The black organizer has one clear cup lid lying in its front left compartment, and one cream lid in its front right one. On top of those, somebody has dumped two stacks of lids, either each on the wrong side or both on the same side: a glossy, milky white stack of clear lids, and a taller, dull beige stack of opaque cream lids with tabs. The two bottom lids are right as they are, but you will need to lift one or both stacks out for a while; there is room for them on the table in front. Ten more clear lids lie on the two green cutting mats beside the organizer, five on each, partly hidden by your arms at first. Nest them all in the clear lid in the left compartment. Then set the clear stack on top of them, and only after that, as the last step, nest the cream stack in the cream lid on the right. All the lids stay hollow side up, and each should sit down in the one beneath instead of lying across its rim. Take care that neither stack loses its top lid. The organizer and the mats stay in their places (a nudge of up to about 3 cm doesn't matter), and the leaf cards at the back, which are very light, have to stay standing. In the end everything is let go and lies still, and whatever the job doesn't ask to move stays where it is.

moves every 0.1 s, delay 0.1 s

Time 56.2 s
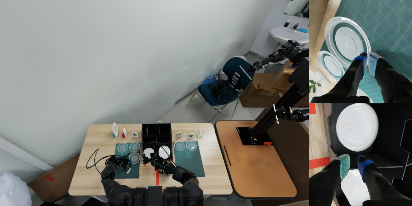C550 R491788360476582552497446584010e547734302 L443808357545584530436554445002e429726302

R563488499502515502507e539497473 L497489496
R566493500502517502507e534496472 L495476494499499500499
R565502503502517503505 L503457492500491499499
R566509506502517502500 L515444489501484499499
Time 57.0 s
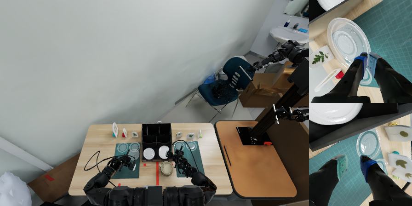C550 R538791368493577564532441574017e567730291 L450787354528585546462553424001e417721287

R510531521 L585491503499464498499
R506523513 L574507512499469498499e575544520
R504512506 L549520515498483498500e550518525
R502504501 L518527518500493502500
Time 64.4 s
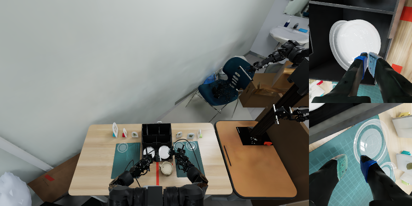C550 R542803376495577564535441573017e559732299 L484795360512584553514552416001e441736296

L500497504
L501496504
L501496504
L501497503
L501498502
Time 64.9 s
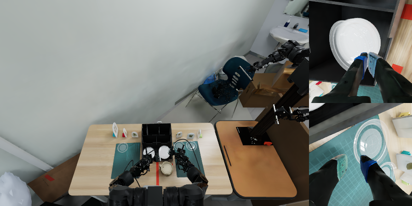C550 R542803376495577564535441573017e559732299 L484795361512584554514552416001e441736296

L500498502
L500499501
hold
hold
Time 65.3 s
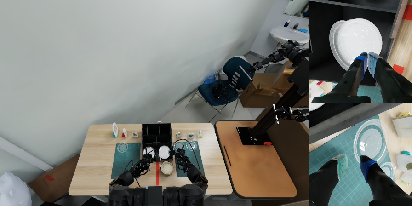C550 R542803376495577564535441573017e558732299 L484795361512583554514552416001e441736296

hold
R500504506 L500504500502500501500
R500507511 L500509499504500501500
R500507511 L501513497
R499506510 L500513495
R500506507500501499490 L499507498499500500514
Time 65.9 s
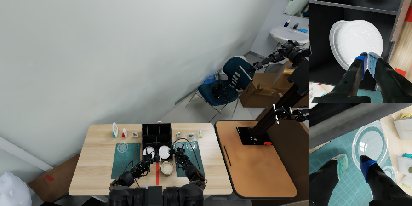C550 R542806378495577563535442574017e554732303 L484797362512581558514556419001e442737295

R500505506500501499490 L499503498499500500509
R500504504500500500495 L494491493499500501505
R500505503 L489480488
R500504500500500500495 L470474490501496501500
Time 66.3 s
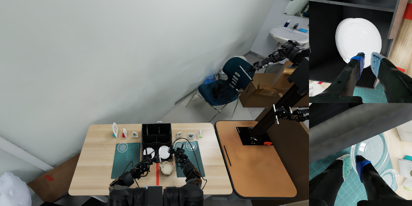C550 R542807381495577564535441573004e550732306 L483795360511581558513556418010e440736294

R500503498 L454472495502493502500
L437488505502488505508
R499501499 L433503513503486506508
R502490495 L430519518502484506506
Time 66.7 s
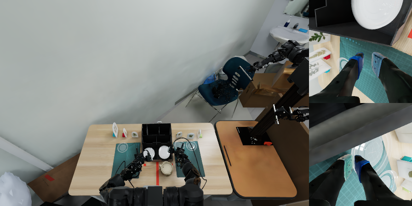C550 R542807381495576565535441572002e550731306 L463787361500579561520560423014e429733290

R504478492 L429526521502484507500
R505459481501497500499 L434527523501488506500
R502446472501495501499 L441525524500492504500
R486440464501490502500 L457520519500495503500
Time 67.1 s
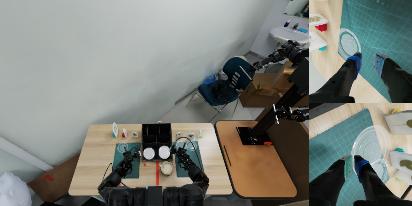C550 R545795375496577563533441574001e564730297 L435798370484577562529564429018e429731292

R473438462501487501500 L471515513500497502500
R450449466501484501500 L488509505
R437462473501483502500 L495503501
R429482481500484502500
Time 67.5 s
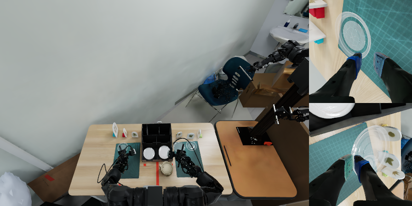C550 R534777363486577562521441578001e573726289 L428802373481576562530564430018e431731297

R427494488500484502500e471520513
R426506496500485501500
R430513502501488501500
R440523504500491500500
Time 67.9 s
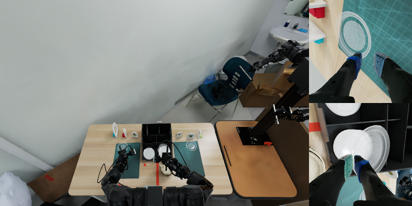C550 R505777358472577557505441581001e562732293 L428802373481576562530564430018e431731297

R448526506500494500500
R460527509
R466527509
R480524507
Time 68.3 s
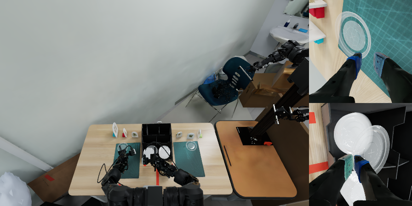C550 R485787360467577555499442581001e547736299 L428802373481576562530564430018e431731297

R490521505
R497512504
R501504503
R498498503
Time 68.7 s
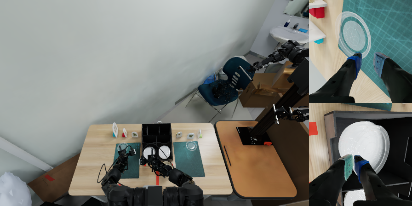C550 R482794361469578554499442582001e539737301 L428802373481576562530564430018e431731297

R498497503
R498497502
R498498502
R498498501
R499499501
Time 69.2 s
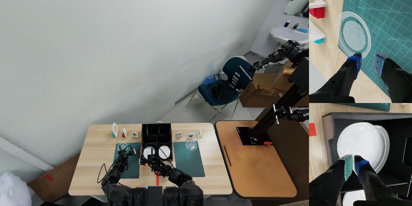C550 R481794361468577555499442581001e539736301 L428802373481576562530564430018e431731297

hold
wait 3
R498507499504499500500 L500505504
R496513498508499500500 L500510509
R498517495504500499500 L499510509
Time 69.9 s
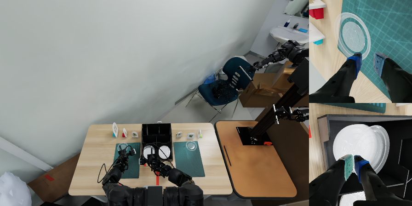C550 R480794363468574560499437577001e539736301 L428803374482577562530564429018e433731299

R499518493 L496507506
R501510496499500500514 L495506504499499501490
R500504497499500500509 L496505504500500500490
R505493495499500500505 L497505504500500500495
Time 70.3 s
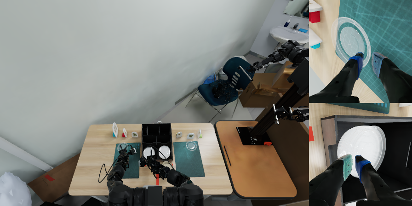C550 R480798362468572561499435576007e537737301 L428806377482577561530564429010e439731304

R510483492 L496506501
R527473495499502500500 L498504500500499501494
R540466498499505499500 L498502498500499500495
R555470503500510497500 L498501499
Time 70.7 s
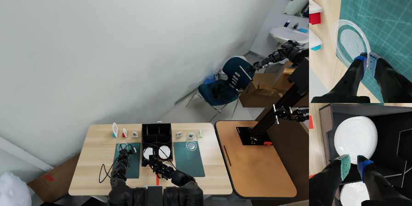C550 R487790361469573561499436577009e546737299 L428807378481576562530565430001e443730307

R559477502500512497500 L500502498
R564489502499515496507 L503491495
R567496504499518495507 L509480492
R567504506498519495506 L526465485501503499500
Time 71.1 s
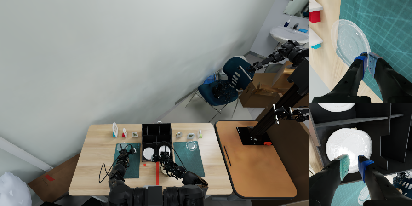C550 R511782363485574565510435576013e560734294 L427806377479577561530564429001e439730304

R567509507498520494500 L542456480501506498500
R568516508498519494500 L554451474501510497500
R567521509497518495500 L558448470501513498500
R566525511497515495500e500500500 L561451470501514498500
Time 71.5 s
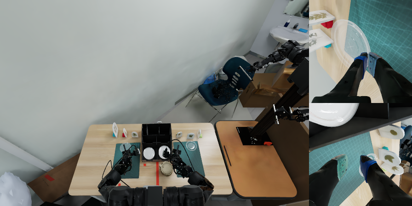C550 R537786367508575565525435572016e565732292 L440791369483577562525564427001e428730293

R563527513498512496500e496501505 L563457472501515497500
R556529513498508498500 L563473479501513498500
R548529514498505499500 L563487484500511499500e524516503
R534520513499503499500 L558507493499509499500
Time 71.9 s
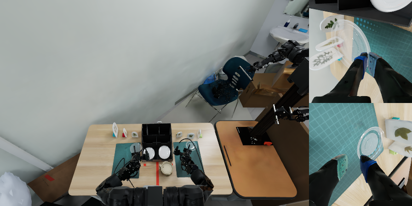C550 R560797373519577562532436570016e564731294 L464777360495576564513564425001e427731289

R522516509 L549521501500506499500
R508509505 L530532504
R503503501 L519532505
L507528504
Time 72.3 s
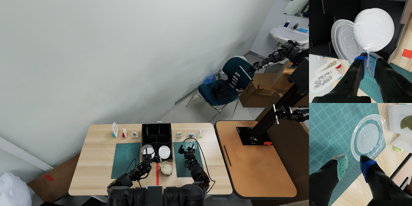C550 R568802377521577561533436570016e560731300 L482785360501576564508564424001e439737293

L502524502
L499513502
L499504501
hold
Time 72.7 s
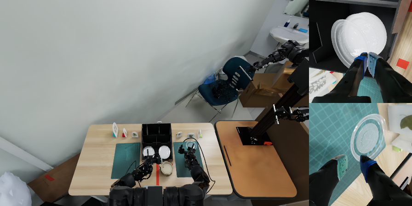C550 R568802377521577561533436570016e560731300 L483792360500577564507563423001e443738294

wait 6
L502507501500501499500
L503514501
L500517499
L499515499
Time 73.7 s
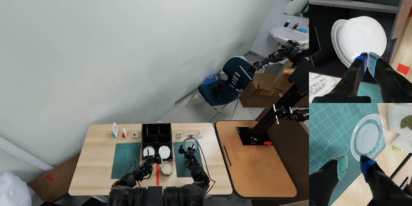C550 R568802377521577561533436570016e560731300 L484795361502576564508564424001e444738294

L499508499500500501514
L499503499500500501510
L496492492499500500506
L491483484
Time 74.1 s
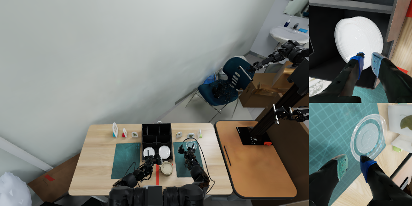C550 R568802377521577561533436570016e560731300 L484797361501576565507565424011e443738293

L474476475497503498514
L458474470494505496514
L443476474493508495529
L441480477491511492522
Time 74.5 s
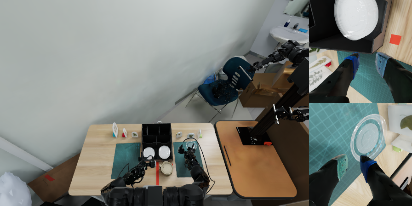C550 R568802377521577561533436570016e560731300 L471788352507579560505560420028e428732286

L435483480490510494516
L433485482491508495506
L438487483493505496500
L439489483495503499500
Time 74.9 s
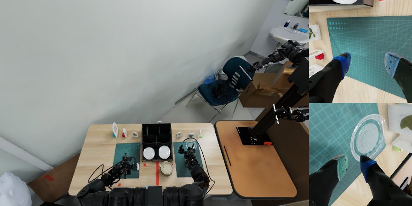C550 R568802377521577561533436570016e560731300 L447781344524584549499550414049e409712278

L456493486497501500500
L468495490
L487498494
L495500497
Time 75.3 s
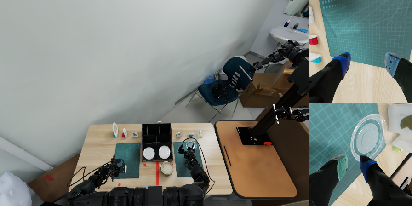C550 R568802377521577561533436570016e560731300 L431778339525585545498547412049e405699275

hold
hold
R501505504500497500500
R503510508500494500500
R505509508500497499500
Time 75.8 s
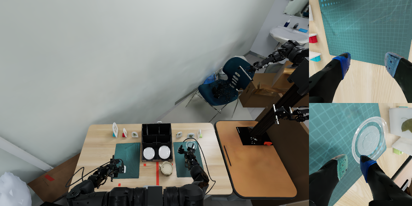C550 R567804377518577561531437571017e559730302 L430778338525586545498547412049e405699275

R507506506
R503505504501500500493
R502505502500500500493
R503504499500501499493
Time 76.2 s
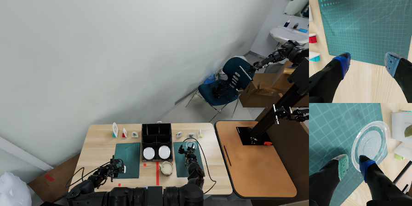C550 R568807380517576562529436571012e553729307 L430778338525586545498547412049e405699275

R501504497
R501502497500500499492
R500501499500500500495
hold
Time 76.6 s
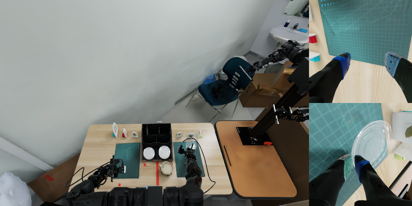C550 R567807380517576563529435570002e550729309 L430778338525586545498547412049e405699275

R503501498
R501501498
hold
R502500499
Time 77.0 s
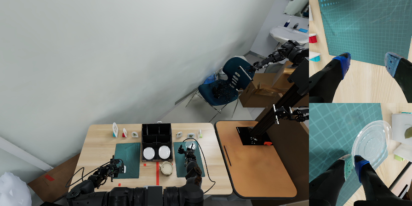C550 R567807380517576563529435570001e551729309 L430778338525586545498547412049e405699275

R502497498
R500494497
R498488497
R495484497
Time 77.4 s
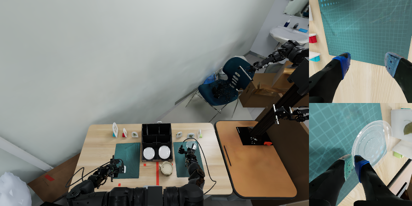C550 R568805379518576562529435571001e555730305 L430778338525586545498547412049e405699275

R494484497
R494487496
R496493497
R498498499
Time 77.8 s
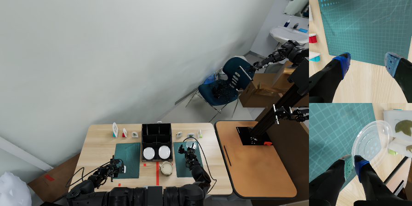C550 R567800378518576563529435570001e562730300 L430778338525586545498547412049e405699275

hold
hold
R494491496
R488483493
R470473485500496501499
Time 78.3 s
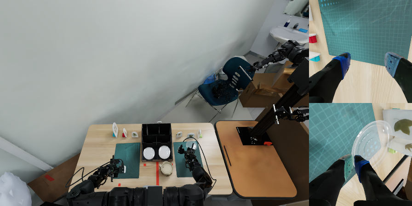C550 R566798376518576562529435571001e564730297 L430778338525586545498547412049e405699275

R455466477500494501499
R442463473501489502499
R438462474501486502499
R436466476501483501499
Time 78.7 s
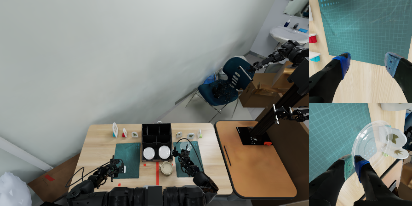C550 R550785367513577563523436573001e569730290 L430778338525586545498547412049e405699275

R433470479501481501499
R429481484500481501499
R425489490500481502499
R425501499501483502499
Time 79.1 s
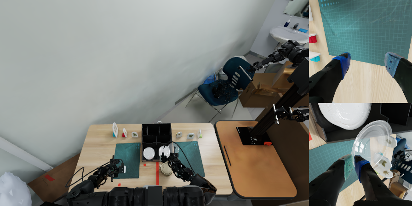C550 R524777358497577563504437577001e566732289 L430778338525586545498547412049e405699275

R428508505502485501499
R437519506500488500499
R444522508500491500499
R456523509500496499499
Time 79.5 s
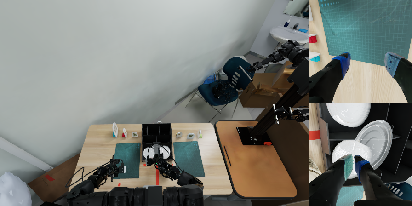C550 R496781359484577562490436576001e551736296 L430778338525586545498547412049e405699275

R463523508
R476521506
R486519504
R496511503
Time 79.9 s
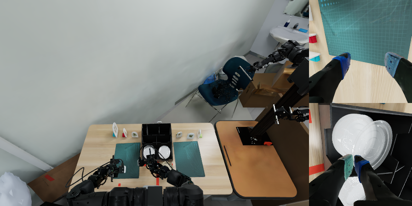C550 R483790360482577561488437576001e537737300 L430778338525586545498547412049e405699275

R500503502
R498498502
R497497502
R497497502
R497497502
R498498502
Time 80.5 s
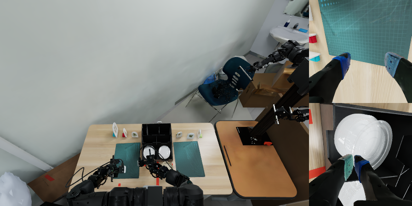C550 R483793361483577561488437577001e536737301 L430778338525586545498547412049e405699275

R499499501
hold
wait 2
R499506499498500500499
R497513499496500500499
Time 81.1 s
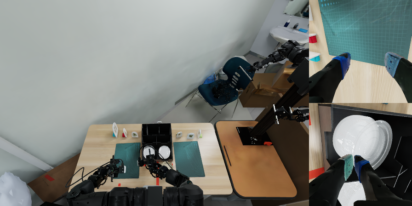C550 R482793361483577561488437577001e535737301 L430778338525586545498547412049e405699275

R499514500
R501512500
R502507500500500499514
R501502500500500499509
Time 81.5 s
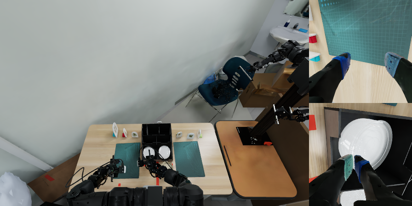C550 R482797361483579559488439578003e533737301 L430778338525586545498547412049e405699275

R504492495500500500505
R508484490499499500500
R525477490496492501505
R541475492494485502505
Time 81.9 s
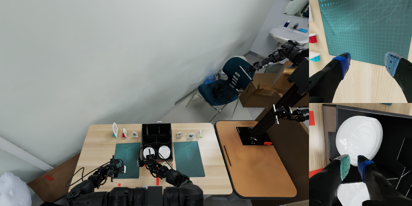C550 R483792359480579558485439578010e539736301 L430778338525586545498547412049e405699275

R556473503493480502508
R558473508491476502505e566457518
R556482514495482501500e550457516
R556495514497488499500
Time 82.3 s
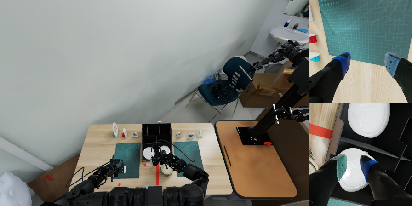C550 R507782361462584539462447576018e563726304 L430778338525586545498547412049e405699275

R536508505497494499500
R526512503
R510507501
R504503500
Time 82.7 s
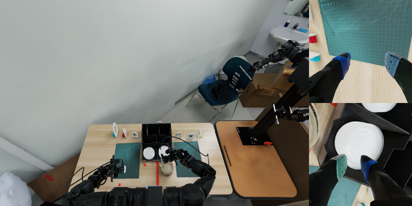C550 R516785362460585534458450575018e569720305 L430778338525586545498547412049e405699275

R502501500
hold
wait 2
R504514499
R506527499
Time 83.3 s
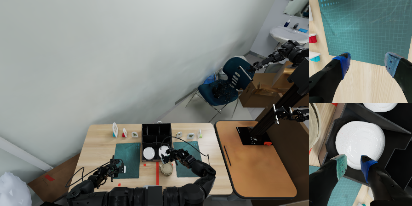C550 R517786362460585535458449575018e569720305 L430778338525586545498547412049e405699275

R505527498
R501521495
R499510499499500500491e493510496
R499505500499500500491e494508496
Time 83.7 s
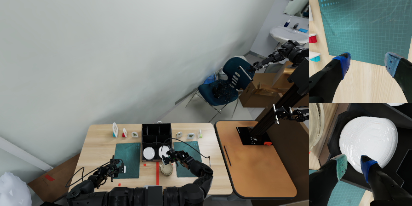C550 R519794363461585535457449575016e566722306 L430778338525586545498547412049e405699275

R497501501499501501486
R498501501499501501490
R498501500499501501492
R499501500499500500493
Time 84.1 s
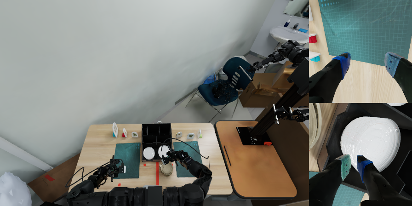C550 R518794364461585535458449575008e565724305 L430778338525586545498547412049e405699275

R500489499499500500493
R500477497
R498464492500503500493
R496455490502505500494
